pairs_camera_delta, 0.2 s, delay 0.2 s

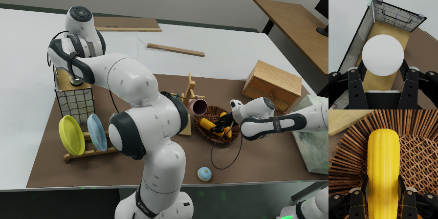R 277 101 1234, -56 37 74, 48 -58 65, 44. L -422 -230 1006, -45 23 86, 72 -47 51, 59. Camera 966, 18 -65 -74

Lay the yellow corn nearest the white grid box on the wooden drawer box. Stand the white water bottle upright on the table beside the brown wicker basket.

R: position x=-2 y=-1 z=+3 rotation rx=+0.5 ry=+0.1 rz=+0.8 grip=-40 | L: position x=-5 y=-3 z=+2 rotation rx=+0.1 ry=-0.6 rz=+0.6 grip=-40
